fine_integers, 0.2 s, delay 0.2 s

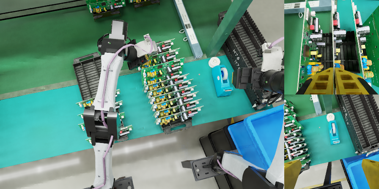R 252 -335 308, 46 -10 -88, -23 -97 0, 94. L 480 -38 148, 10 -64 -76, -100 -6 -8, 2. Camera 80 71 939, 30 -7 -95, -23 -97 0
25156,-33503,30848,29765,-3444,7518,9431,47965,-3790,14850,18721,-18177,7632,190

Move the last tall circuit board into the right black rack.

25159,-33490,30850,29768,-3460,7521,9440,48106,-3547,14277,18808,-17687,7876,0
